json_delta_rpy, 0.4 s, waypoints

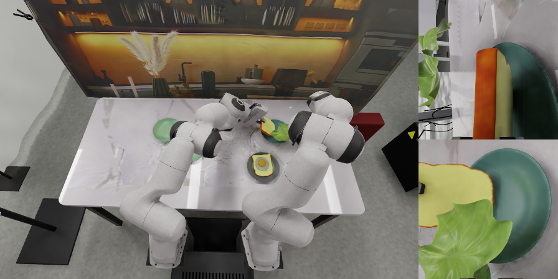R 519 -450 130, 10 60 -79, 4 -80 -60, 8. L 611 -278 90, -23 -85 -47, 11 46 -88, 14. Camera -199 -8 1183, 53 3 -85, 2 -100 -2

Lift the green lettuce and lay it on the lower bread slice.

{"right": {"position": {"x": 0.1, "y": 0.2, "z": 0.0}, "rotation": {"roll": 0.0, "pitch": -0.2, "yaw": -0.3}, "grip": 0.08}, "left": {"position": {"x": 1.7, "y": -5.1, "z": -18.6}, "rotation": {"roll": 1.9, "pitch": -0.6, "yaw": -0.5}}}
